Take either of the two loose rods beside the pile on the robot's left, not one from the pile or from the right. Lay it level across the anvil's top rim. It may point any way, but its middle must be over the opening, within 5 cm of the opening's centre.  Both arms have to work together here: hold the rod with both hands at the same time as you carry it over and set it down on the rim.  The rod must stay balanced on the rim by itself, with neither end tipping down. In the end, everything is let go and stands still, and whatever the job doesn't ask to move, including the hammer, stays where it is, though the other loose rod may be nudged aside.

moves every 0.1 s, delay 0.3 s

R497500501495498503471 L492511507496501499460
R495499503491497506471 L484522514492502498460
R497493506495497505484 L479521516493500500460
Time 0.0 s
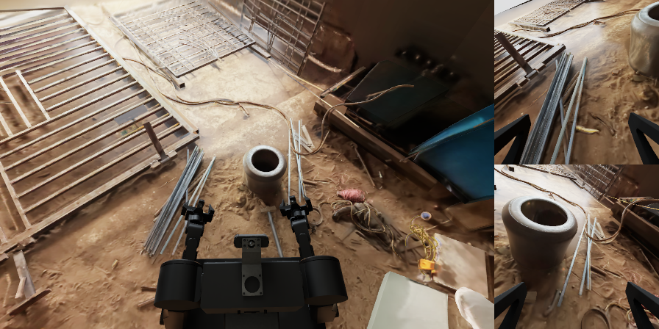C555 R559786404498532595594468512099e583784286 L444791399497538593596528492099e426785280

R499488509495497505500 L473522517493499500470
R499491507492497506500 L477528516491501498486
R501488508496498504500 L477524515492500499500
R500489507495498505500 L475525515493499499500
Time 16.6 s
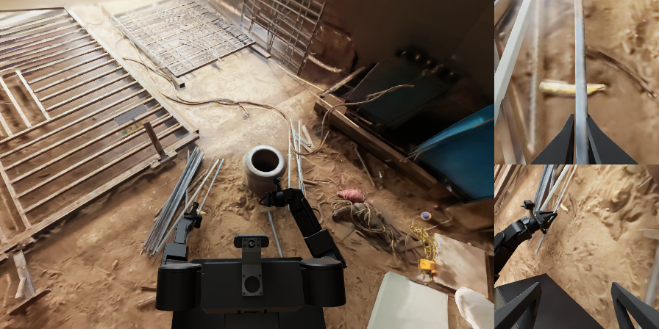C555 R523793400432572513572563530070e594771326 L432856410516577562595504470010e419778315

R493502497498499501500 L494457515510498497490
R490503496497498501500e503494508 L494453517511498497490
R486503495497498502500e502494509 L496449518512498497490
R484506495496497501500 L498445520512496496490
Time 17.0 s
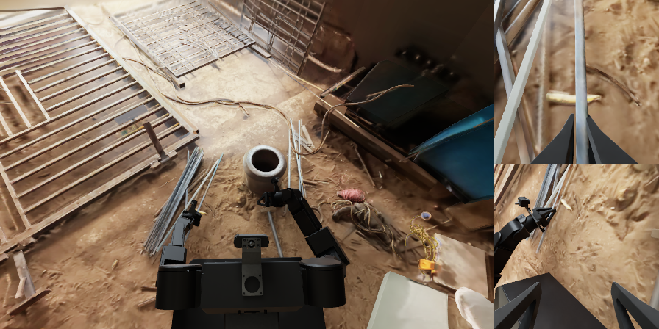C555 R520793399430571511570565530070e596769328 L432847412519572567596502471010e417779311

R483507494494498502500 L501442521512495494490
R474509492493497504500 L508445524511493491490
R466507490493496506500 L515448525510491489490
R467509490492497505500e484502511 L524454525508490488490
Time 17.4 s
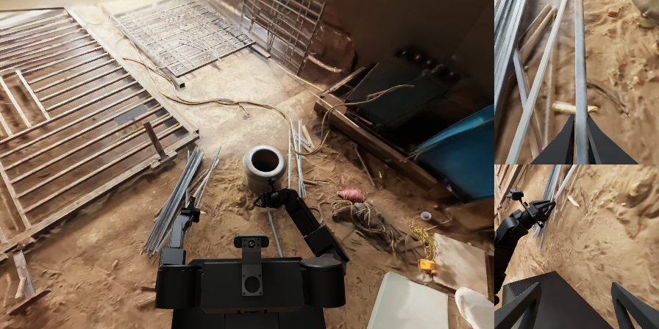C555 R515794397428569506567568529070e595768330 L432836414520568571597499474010e418780307

R469509491492497504500e486500512 L525456527508490488490
R472510492493496503500 L522455530508489488490
R469508492492497505500 L518453531508488488490
R468509490492497504500 L518453531509488488490
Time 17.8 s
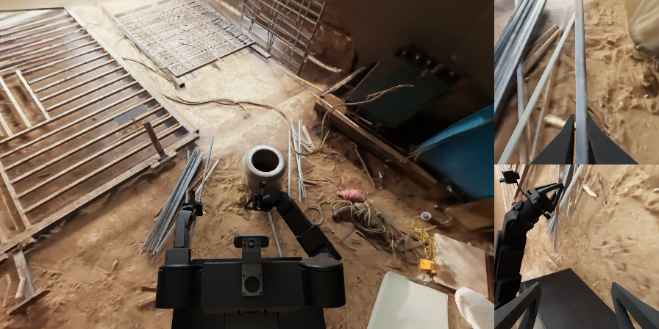C555 R504795393422563498561576524070e589770332 L437828418518564575598490486010e423782306

R469509490492496504500 L519456530508489488490
R472509491493496504500 L518459527507490488490
R477509494494498503500 L513462525507491490490
R482507494494498503500e492497509 L508464522507492492490
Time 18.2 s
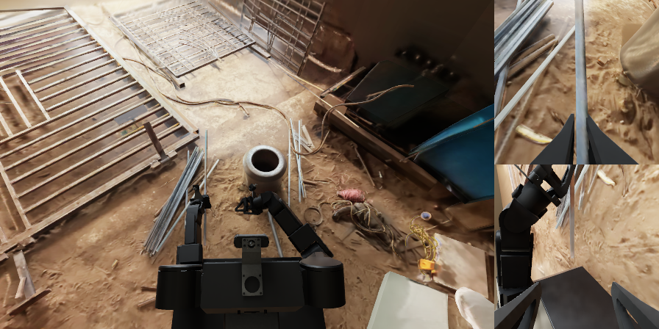C555 R491798390419557488555582519070e580772335 L447821426515562577596473503010e437784311

R490505496496498501500e499495509 L501469517507495496490
R494507498499498498500 L500470516507496497490e500497508
R493505499498499500500 L500471515507495496490e499497508
R491505497497499501500 L503470516507497498490
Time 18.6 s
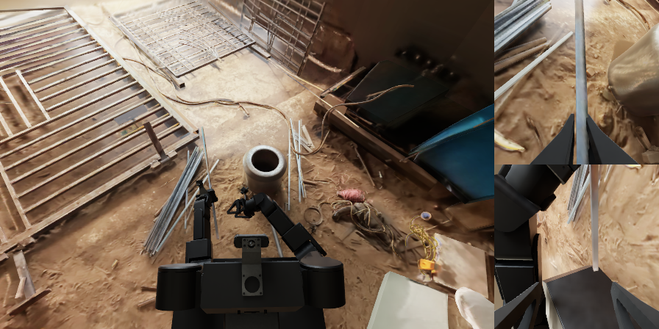C555 R482800386416550480549586513070e574773337 L454817431514560579592462513010e445785315

R490504497 L505468517508498498490
R492504497498499501500 L504469517507497497490
R492504496497499501500 L505471516507497497490
R491504496497499500500e497496506 L504472515507497496490e498497509
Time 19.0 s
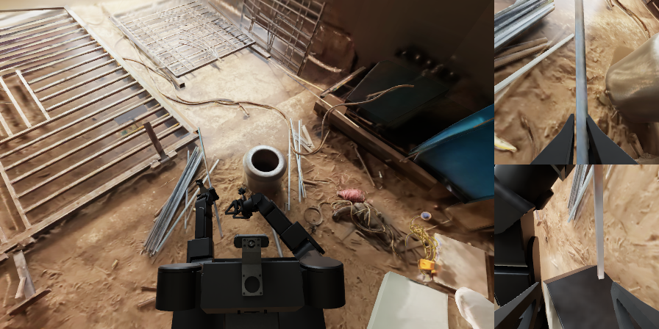C555 R479801386416550479548587512070e573773338 L455816432512560580589458519010e447784316

R493504496e499496507 L501474514506497497490e494497508
R498504498 L500476512506500501490
R501503501 L495476511506500501490
R502503501 L493477511506499501490
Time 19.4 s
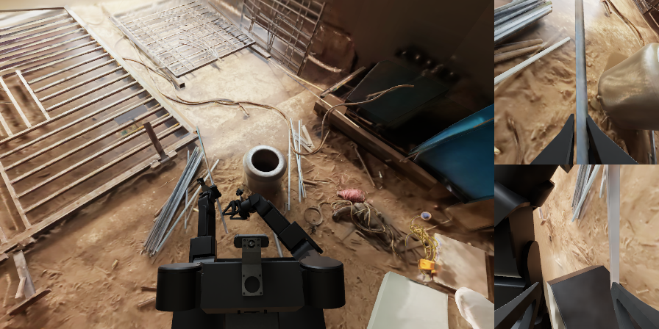C555 R476801385415547477546588510070e571773338 L458814434512558580585453522010e449784318

R502503500 L493477511507499501490
R501502500 L493476511507499501490
R501502500 L494477510506499501490
R501502500 L494478510506499501490
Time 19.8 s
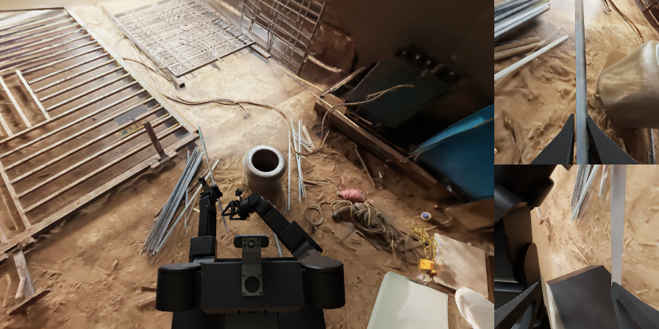C555 R476801385415548477547588510070e571772339 L459814434512558580585453522010e448784318

R501502500 L495477511506500501490
R501502500 L495477511506500501490
R501502500 L494477510506500501490
R501502500 L494476511507499501490
